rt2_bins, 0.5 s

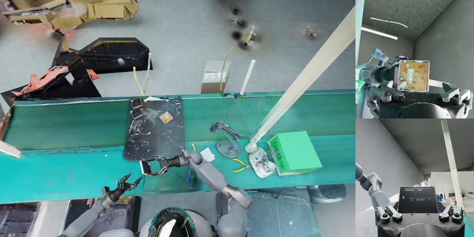R 360 143 243, -18 95 25, 97 22 -12, 80. L 327 204 226, 50 -78 37, 2 44 90, 102. Camera 67 -23 1329, 48 -3 -88, -8 -100 -1

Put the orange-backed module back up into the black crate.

0 129 129 132 132 129 129 86 130 125 129 128 128 128 1
